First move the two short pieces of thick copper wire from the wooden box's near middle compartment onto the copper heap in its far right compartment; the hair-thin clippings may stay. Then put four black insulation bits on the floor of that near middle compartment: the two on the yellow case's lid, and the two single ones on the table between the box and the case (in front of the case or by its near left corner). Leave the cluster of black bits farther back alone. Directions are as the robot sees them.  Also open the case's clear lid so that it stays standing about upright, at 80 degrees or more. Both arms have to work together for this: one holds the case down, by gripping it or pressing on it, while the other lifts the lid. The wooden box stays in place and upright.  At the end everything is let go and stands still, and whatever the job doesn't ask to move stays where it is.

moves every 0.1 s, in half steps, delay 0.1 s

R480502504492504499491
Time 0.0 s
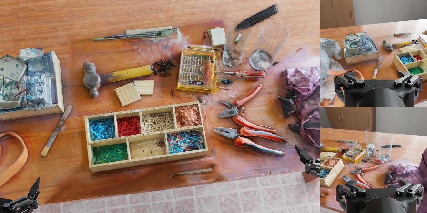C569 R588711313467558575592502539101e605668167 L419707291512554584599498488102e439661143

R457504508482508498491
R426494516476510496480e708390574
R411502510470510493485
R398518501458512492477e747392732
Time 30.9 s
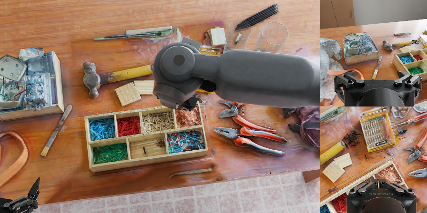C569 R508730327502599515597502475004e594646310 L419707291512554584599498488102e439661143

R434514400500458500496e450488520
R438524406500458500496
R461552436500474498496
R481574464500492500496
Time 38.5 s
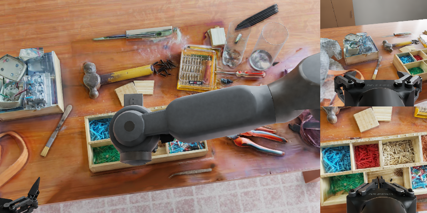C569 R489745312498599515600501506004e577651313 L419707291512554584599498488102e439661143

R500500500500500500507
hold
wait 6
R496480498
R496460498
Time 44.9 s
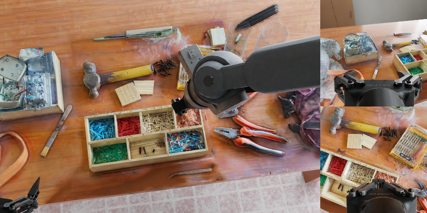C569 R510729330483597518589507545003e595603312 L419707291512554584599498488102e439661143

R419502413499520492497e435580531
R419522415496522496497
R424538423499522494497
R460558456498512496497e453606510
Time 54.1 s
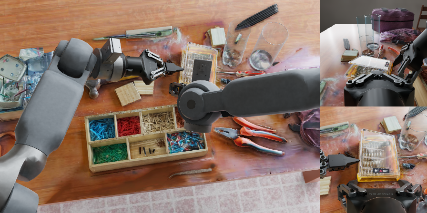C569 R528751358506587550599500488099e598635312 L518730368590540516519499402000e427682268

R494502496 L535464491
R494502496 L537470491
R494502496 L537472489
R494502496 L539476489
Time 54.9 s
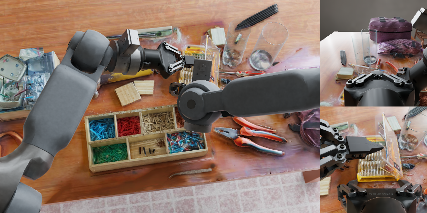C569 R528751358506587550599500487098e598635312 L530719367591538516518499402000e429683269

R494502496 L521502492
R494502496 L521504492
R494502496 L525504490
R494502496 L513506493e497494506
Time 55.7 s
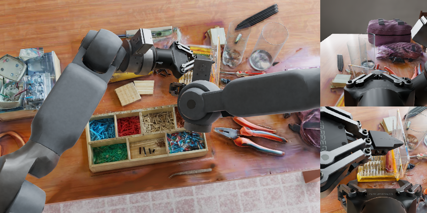C569 R528751358506587550599500487098e598635312 L537718366591538516518499402000e430682270

R494502496 L513508493
R494502496 L511510493
R494502496 L506510495
R494502496 L503510494
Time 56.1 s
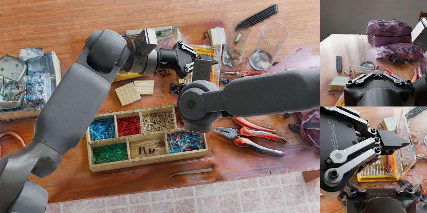C569 R528751358506587550599500487098e598635312 L539717366591538516518499402000e431683271

R494502496 L501510494
R494502496 L499510494
R494502496 L499510494
R494502496 L498510496
R494502496 L498510496
R494502496 L498510496
R494502496 L498510496
R494502496 L498510496
R494502496 L498510496
R494502496 L498510496
R494502496 L498510496
R494502496 L496494496
R494502496 L494478496
R494502496498498500514 L466466493
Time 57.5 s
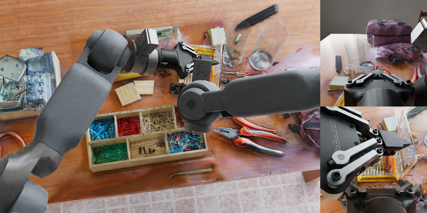C569 R528751358506587550599500487098e598635312 L538717365590540516518498402000e429682270

R494502496 L442454495
R493490489 L412458498502500496514
R497476486 L400466495502500496507
R501450484 L392474497502498498540
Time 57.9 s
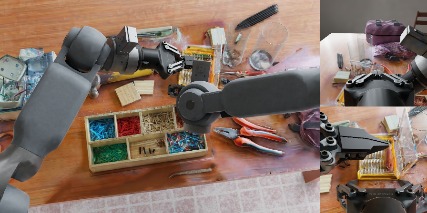C569 R527750356506587549599500489101e598633312 L522713362591540514516498401008e420680266

R507432485 L396472495502498498539
R511420485 L402472496502498496540
R515416485e546464484 L406474496502498496540
R513428491e539470485 L424476498502498498540
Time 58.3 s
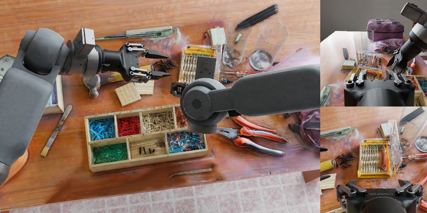C569 R530734352506587549599499488101e604627311 L500710359591540514517497401068e410677260

R509444493 L442478503504498498540
R504468496 L472482504504500498526
R502486500 L489486507502498498512
R502496500 L499486506
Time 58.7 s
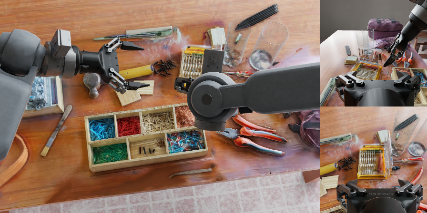C569 R531729351506587549599500489101e607624310 L494709359590540515517498401101e406675258

R502496500 L499486508
R502496500 L497484508
R502496500 L497484508
R500496500 L497484508
L497484508
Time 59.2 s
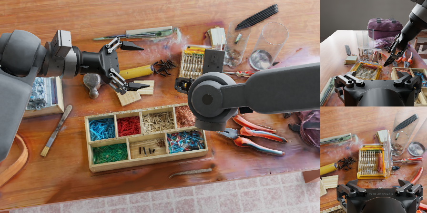C569 R531729351506587549599500488101e607624309 L494710359590540515517498401101e406675258

L497484508
L497484508
L499488506
L500492504
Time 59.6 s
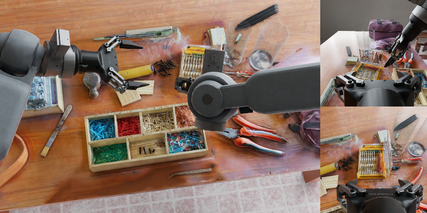C569 R531729351506587549599500488101e607624309 L494708359591539515518498402101e406675258

L500494502
hold
hold
hold
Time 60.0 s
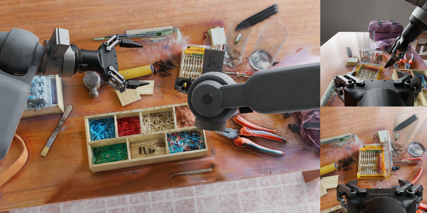C569 R531729351506587549599500488101e607624309 L494708359591539516518499402101e406675258

hold
hold
hold
hold
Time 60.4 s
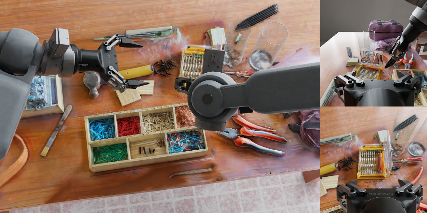C569 R531729351506587549599500488101e607624309 L494707359591539516518499402101e406675258

hold
hold
hold
hold
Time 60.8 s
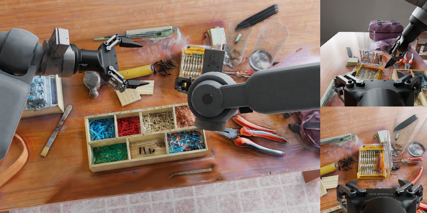C569 R531729351506587549599500488101e607624309 L494707359591539516518499402101e406675258

hold
hold
hold
hold
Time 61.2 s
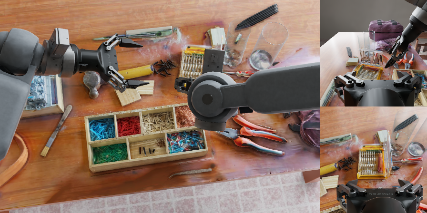C569 R531729351506587549599500488101e607624309 L494707359591539516518499402101e406675258

done
